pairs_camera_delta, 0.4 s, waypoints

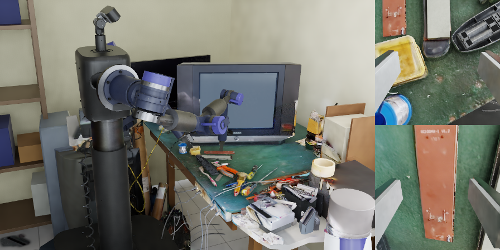R 180 111 2121, 0 84 55, -4 55 -84, 54. L 17 92 2048, 56 77 32, -10 44 -89, 62. Camera 876, 0 -94 -34

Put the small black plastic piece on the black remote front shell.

R: position x=+0 y=-4 z=-2 rotation rx=-0.2 ry=+0.8 rz=+0.1 grip=-1 | L: position x=-1 y=+0 z=+0 rotation rx=-0.1 ry=-0.1 rz=+0.0 grip=+1
